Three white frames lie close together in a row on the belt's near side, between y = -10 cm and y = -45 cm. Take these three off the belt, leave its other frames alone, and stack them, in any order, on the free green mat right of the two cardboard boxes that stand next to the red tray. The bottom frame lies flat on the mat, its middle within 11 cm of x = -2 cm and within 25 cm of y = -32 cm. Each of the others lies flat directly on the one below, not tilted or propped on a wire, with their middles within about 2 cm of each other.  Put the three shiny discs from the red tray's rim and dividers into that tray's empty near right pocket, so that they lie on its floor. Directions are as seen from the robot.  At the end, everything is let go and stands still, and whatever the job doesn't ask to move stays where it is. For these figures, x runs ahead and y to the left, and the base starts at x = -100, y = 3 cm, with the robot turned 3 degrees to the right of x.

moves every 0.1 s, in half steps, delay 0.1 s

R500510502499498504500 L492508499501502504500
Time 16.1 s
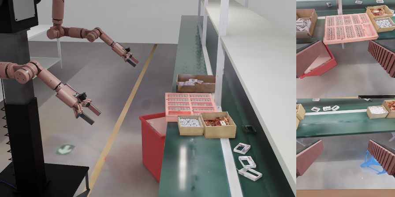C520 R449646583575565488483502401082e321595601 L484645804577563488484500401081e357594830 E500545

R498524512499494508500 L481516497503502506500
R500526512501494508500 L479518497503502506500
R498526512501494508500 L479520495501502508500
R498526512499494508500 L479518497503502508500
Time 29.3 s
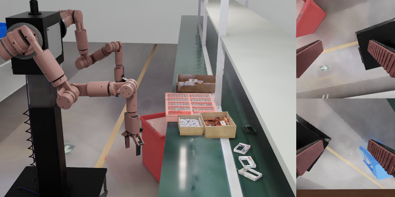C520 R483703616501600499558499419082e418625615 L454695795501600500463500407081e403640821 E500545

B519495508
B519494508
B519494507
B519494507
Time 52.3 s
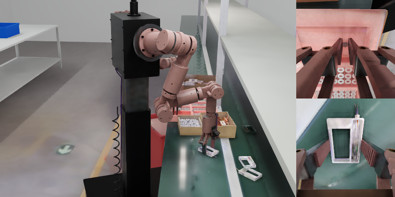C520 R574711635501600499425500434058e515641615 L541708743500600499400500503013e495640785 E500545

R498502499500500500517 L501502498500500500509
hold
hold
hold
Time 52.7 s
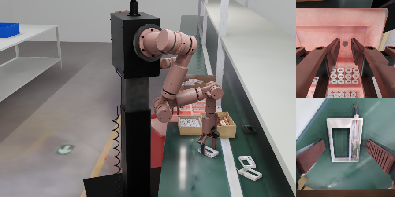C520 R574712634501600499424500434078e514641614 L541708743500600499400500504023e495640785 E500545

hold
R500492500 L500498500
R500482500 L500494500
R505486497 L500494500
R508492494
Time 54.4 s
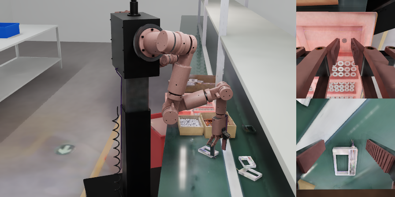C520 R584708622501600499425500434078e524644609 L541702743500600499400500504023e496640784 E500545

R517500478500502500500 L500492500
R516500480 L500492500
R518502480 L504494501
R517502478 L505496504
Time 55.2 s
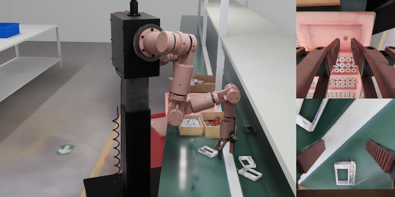C520 R592708614501600500424500435078e531645604 L542699744500600499400500504023e497639783 E500545

R519500479 L506500508
R517502478500502500500 L506500508
R517502478e513500500 L504502507500502500500
R519500479 L506502508
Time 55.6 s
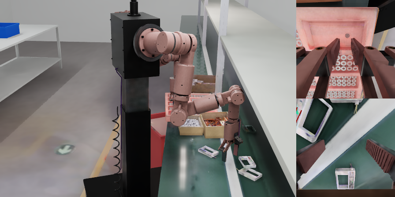C520 R596708609501600500424500436078e535645602 L543699746500600499400500504023e498639784 E500545

R516500480 L506500508
R516500480 L505500506
R518500480 L505500506
R519500479 L506502508
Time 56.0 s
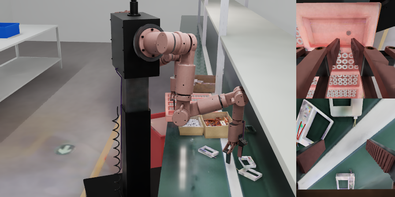C520 R599708604500600500423500436078e538645601 L544699747500600499400500504023e499639786 E500545

R519500479 L506502508
R517502478 L506500508
R517502478499502498500 L506500508
R519500479 L506502508
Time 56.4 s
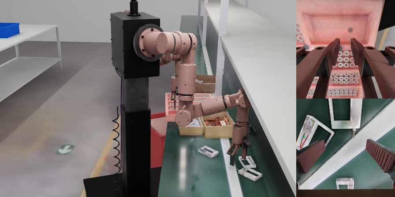C520 R603708600501600499423500436078e542645598 L545699749500600499400500504023e499639787 E500545

R516500480 L506502508
R510500488 L503502505
R509500490 L503502503
R513502485 L503502503
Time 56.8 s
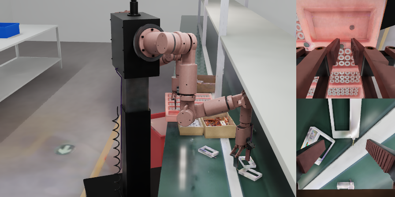C520 R606708596501600499423500437078e544644596 L546699750500600499400500504023e500639788 E500545

R513502485 L503502505
R510500486 L503502505
R510500488 L503500503
R509500490 L503500503
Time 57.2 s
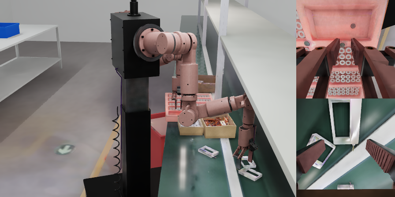C520 R608708593501600499423500436078e546644595 L547699751500600499400500504023e500639788 E500545

R507500490 L503502505
R507502490 L503502503
R507502492 L501502502
R506500495
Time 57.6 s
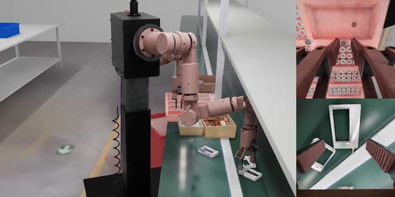C520 R610708591501600499423500436078e547643594 L547699752500600499400500504023e500638789 E500545

R506500495 L501502502
R504502495
R504502495 L502504501
R504502495
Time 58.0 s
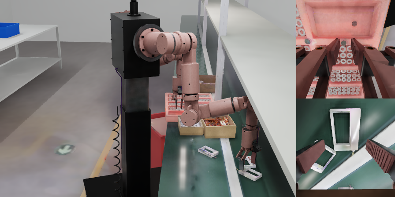C520 R611708590501600499423500436078e548643593 L547699752500600499400500504023e500638789 E500545

R506502495
R504502495 L499502502
R504502495
R503502497 L502502501
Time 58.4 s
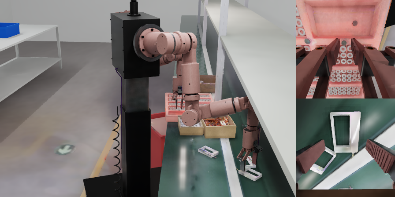C520 R611708589501600499423500436078e549643592 L548700753500600499400500504023e500638789 E500545

R503500497 L502502501
R503500497
R503504497 L500502500
R503504497 L500504500
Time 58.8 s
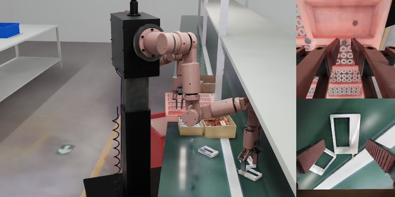C520 R612708589501600499423500436078e550643592 L548700753500600499400500504023e500638789 E500545

R501504498
R501504498 L500502500
R501504498 L502504501
R501506498 L499504502
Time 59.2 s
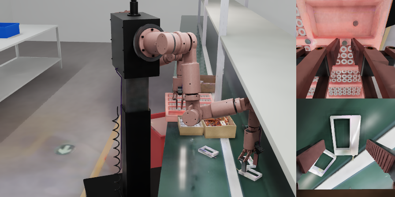C520 R612709588501600499423500436078e550643592 L548700753500600499400500504023e500638789 E500545

R500504500
hold
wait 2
R503504497 L502504501
R504508495 L501506502
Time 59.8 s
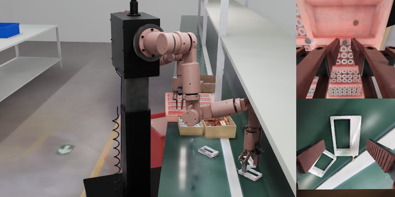C520 R613709588501600499423500436078e550643592 L548700753500600499400500504023e500638789 E500545

R501506496501498502500 L501506502
R501506496 L501506502
R504506495 L501506502
R503504497 L501504502499500498500
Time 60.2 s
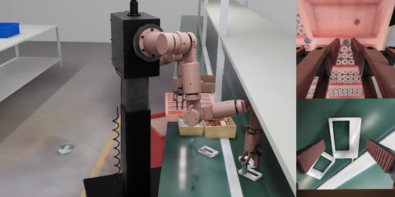C520 R613711587500600500423500436078e551642591 L549701753500600499400500504023e500639790 E500545

R500504500 L500504500
R500506500 L498506499
R500506500 L500504500
R500506500 L500504500
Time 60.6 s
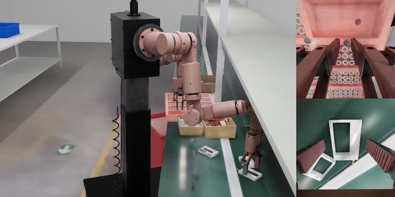C520 R614711587500600500423500436078e551642591 L549702753501600498400501504023e500639791 E500545

R500506500 L500504500
R501506498 L499504502
R500506500 L500506500
R500506500 L500506500
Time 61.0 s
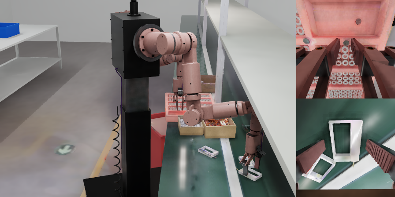C520 R614712587501600500423500436078e551642591 L549702753501600498400501504023e499639791 E500545

R500504500 L500504500
R500504500 L500504500
R500506500 L499504502
hold
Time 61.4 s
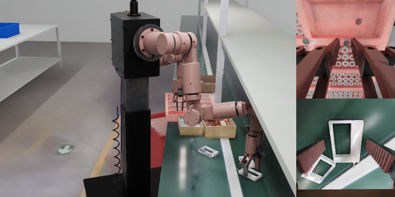C520 R614713587501600500423500436078e551642591 L549703753501600498400501504023e499639791 E500545

hold
hold
hold
R500502500500498500466 L498502499500500500486
R500500500500498500466 L498502499500500500486
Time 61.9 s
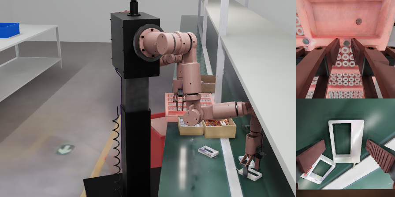C520 R614713587501600500423500436073e551642591 L549703753501600498400501504022e499639791 E500545

R500500500500500500476 L500502500500500500490
R501502498500500500488 L503502505
R500502500500500500488
R500500500500500500488
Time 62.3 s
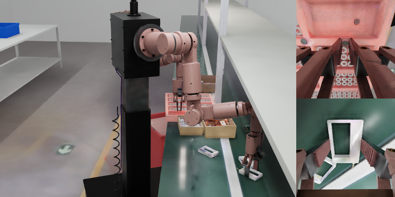C520 R614713587500600500424500435057e551642592 L548703753501600498400501504013e499639791 E500545

R500488500 L500492500
R500478500 L500482500
R502474499 L500480500
R502478499 L502484499
R500490500 L500494500
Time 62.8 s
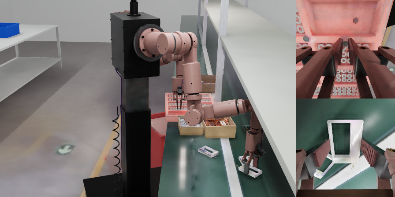C520 R614709587500600500424500435057e552642591 L548700754501600499400501504011e499639791 E500545

hold
hold
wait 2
R493500508 L501500496
R486500519 L500500492
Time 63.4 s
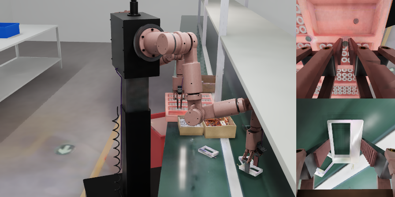C520 R614708588500600500424500435057e552642591 L548699754501600498400501504011e499639790 E500545

R483500522 L500502492
R481500521 L500502494
R482500519 L500502494
R483500522 L500502492
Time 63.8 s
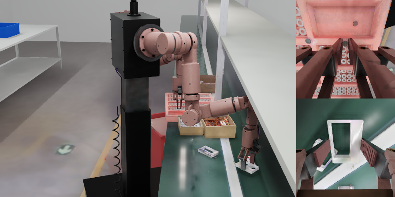C520 R611707592501600500424501435057e549643593 L548699752501600498400501504011e500639789 E500545

R483500522 L500502492
R482500519 L500502492
R483500520 L500500494
R483500522 L499500491501500502500
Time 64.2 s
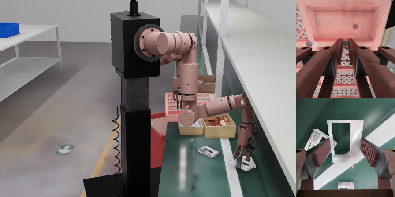C520 R607707597501600500424501435057e545644596 L548700751501600498400501504011e500638788 E500545

R481500521 L499502491
R482500519 L500502492
R483500522 L500502492
R483500522 L500502492
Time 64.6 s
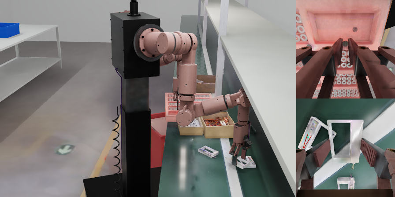C520 R603707601501600500424500435057e542645598 L548700749500600499400500504011e501638786 E500545

R481500521 L500502494
R482500519 L500502494
R483500520 L500502492
R483500522 L500502492
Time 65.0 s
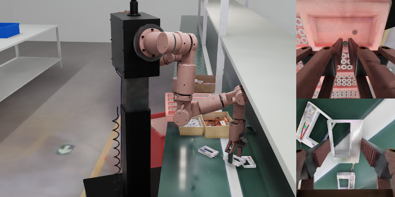C520 R599707606501600500424500435057e538645601 L548700747499600499400499504011e501637786 E500545

R483500522 L500502494e509498505
R481500521 L500502494e509498505
R481500521 L500502494
R481500521 L500502492
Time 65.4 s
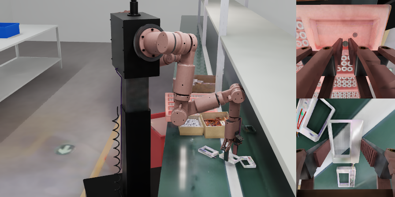C520 R595706610501600500424500435057e535645604 L548700746500600499400500504011e502637785 E500545

R484500518e483498522 L500502492
R483502520e482498524 L500504494
R482502524 L499506496
R483500522 L499508496
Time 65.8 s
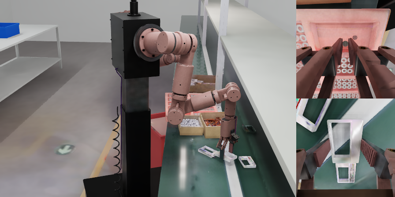C520 R591706615500600500424500435057e531644608 L548701744500600499400500504011e502637785 E500545

R483500520 L499508496
R482502519498498499490 L501506498
R482502519 L501508498
R481500521 L500510500
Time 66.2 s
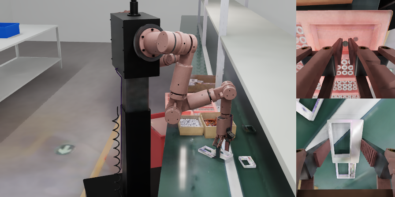C520 R588706619501600499424500435057e527644610 L548702743500600499400500504011e502637784 E500545

R483500522 L500508500
R483502522 L500508500
R481502521 L500510500
R481502521 L498510499
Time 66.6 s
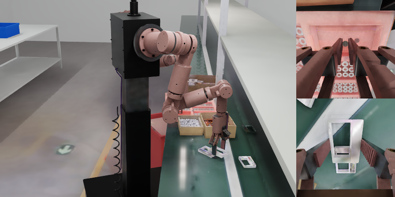C520 R584706624501600499424500435057e524643613 L548703743500600499400500504011e502637784 E500545

R483500520 L498508499
R490500512 L499504502
R493502510 L499504502
R490502514 L500506500
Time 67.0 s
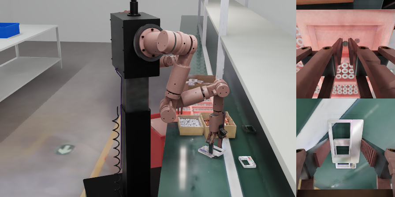C520 R581706627501600499424500435057e521642615 L548704743500600499400500504011e502637785 E500545

R487502515 L500506500
R488502513 L500506500
R490502512 L500506500
R491500510 L500506500
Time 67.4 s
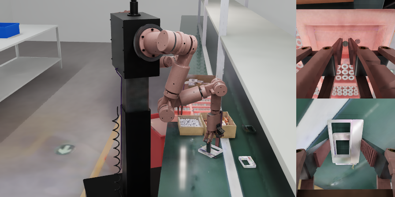C520 R579706630501600499424500435057e519642616 L548705743500600499400500504011e502637785 E500545

R491500510 L499506502
R493502508 L500504500
R493502508 L500504500
R494502506
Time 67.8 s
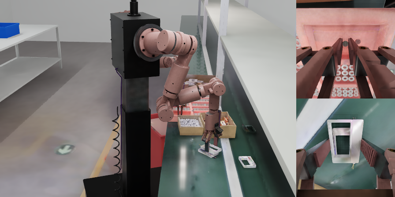C520 R577706632501600499424500435057e517641617 L548706743500600499400500504011e501637785 E500545

R494502506 L500504500
R494500505
R496500505 L500502500
R496502505 L499502502
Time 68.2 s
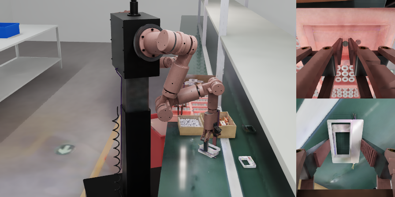C520 R576706633501600499424500434057e516641617 L548707743500600499400500504011e501637785 E500545

Re504504489
R498502501e504506487 L500504500
R500504500
R499504504
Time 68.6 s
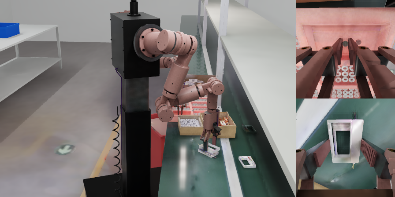C520 R576706634501600499424500435057e516641616 L548707743500600499400500504011e501637785 E500545

R497504503
R497504503 L500504500
hold
R498504499
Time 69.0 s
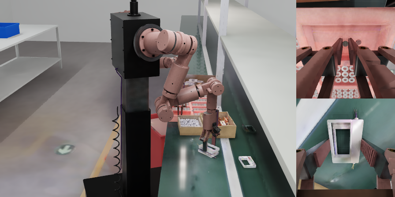C520 R575707635501600499424500435057e516641616 L548707743500600499400500504011e501637785 E500545

R498506499
R500506500 L500504500
R500504500
R499504502
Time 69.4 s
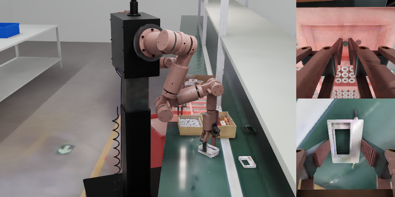C520 R575708634501600499424500435057e515641616 L548707743500600499400500504011e501637785 E500545

R500504500
Re503504490
hold
hold
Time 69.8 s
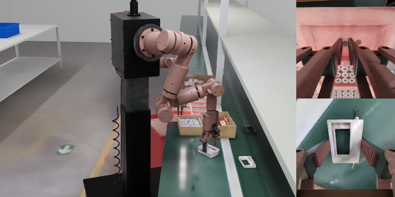C520 R575708635501600499424500435057e515641615 L548707743500600499400500504011e501637785 E500545

hold
hold
R500502500500500500522 L500502500500500500513
R500502500500500500522 L500502500500500500513
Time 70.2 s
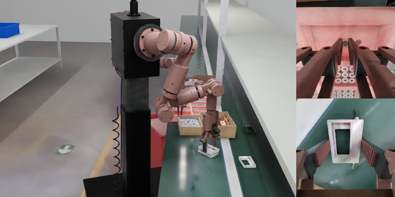C520 R575708635501600499424500435059e516641615 L548708743500600499400500504013e501637785 E500545

R500500500500500500517 L500502500500500500509
hold
hold
hold
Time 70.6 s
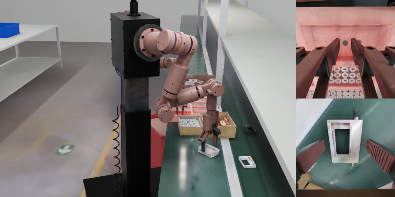C520 R575708634501600499424500435078e516641615 L548708743500600499400500504023e501637785 E500545

hold
R500492500 L500494500
R500484500 L500490500
R505488497 L501492498
R507492496 L500492500
R517496493500504500500 L500488500
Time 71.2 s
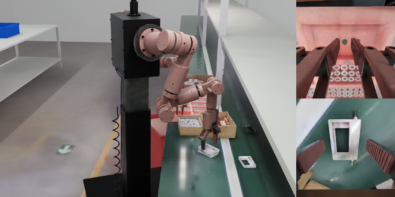C520 R575706634500600499424500435078e517641615 L548706743500600499400500504023e501637785 E500545

R524500489500508500500 L501486498
R525500487500508500500 L501484498
R525500487500508500500 L502484501
R525500487500508500500 L502484501
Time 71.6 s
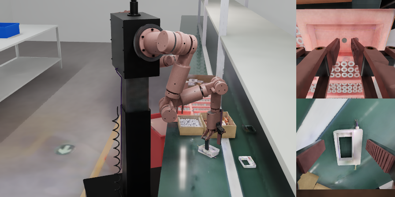C520 R580705632501600499421500439078e521642616 L548703743500600499400500504023e502637784 E500545

R524500489500508500500 L501484498
R522500488500508500500 L501486498
R522500488501510498500 L506490502
R522500488501512498500 L511492503
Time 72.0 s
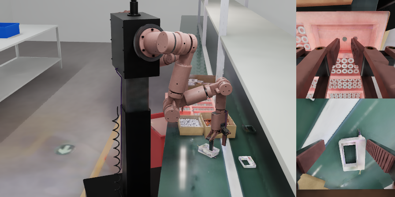C520 R585705629500600499417500444078e525642616 L548700743500600499400500504023e503636784 E500545

R522500488500512500500 L515496505
R524502489500514500500 L517500507
R524502489500514500500 L517500507
R525500487500514500500 L515500507e519492514
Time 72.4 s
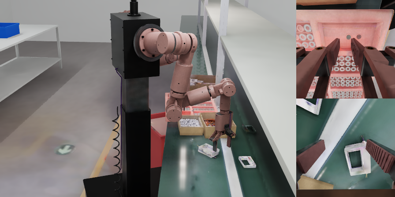C520 R590705627500600499412500453078e529642617 L551699744500600499400500504023e505635784 E500545

R525500487500512500500 L515500507e519492514
R524502489500512500500 L517500507
R524502489500514500500 L517502507
R522502488500514500500 L517502507
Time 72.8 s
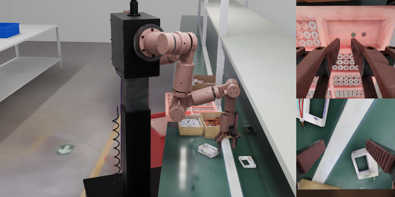C520 R595705624500600500408500462078e534642618 L554699746500600499400500504023e508634786 E500545

R523504486500514500500 L517500507
R525504487500514500500 L515500507
R524502489500514500500 L515500507
R524502489500514500500 L515500507
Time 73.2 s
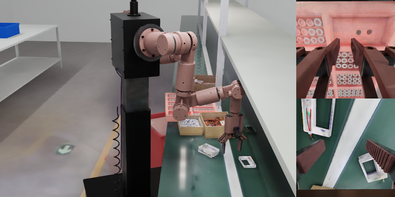C520 R600706621500600500404500472078e539641619 L558699747500600499400500504023e510632787 E500545

R525504487500512500500 L517500507
R523504486500512500500 L517502507
R522502488500512500500 L515502507
R522502490500510500500 L515500507e515492511
